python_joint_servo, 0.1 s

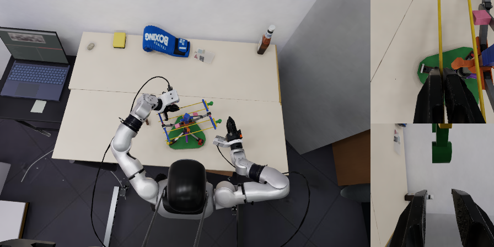R joints -125 -98 143 -54 19 40 -43, 317 -170 220, 97 23 -4, 4 1 100, 26. L joints -108 58 -83 23 -71 41 -56, 359 60 219, 20 -67 -71, -94 -34 6, 3. Camera -13 14 1079, 33 1 -94, 6 -100 1
right.servo_j([-2.184, -1.712, 2.503, -0.935, 0.325, 0.694, -0.743])
right.gripper.move(0.026)
left.servo_j([-1.881, 1.014, -1.442, 0.401, -1.239, 0.716, -0.983])
left.gripper.move(0.003)

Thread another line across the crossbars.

right.gripper.move(0.027)
left.servo_j([-1.881, 1.016, -1.443, 0.400, -1.238, 0.714, -0.985])
left.gripper.move(0.000)
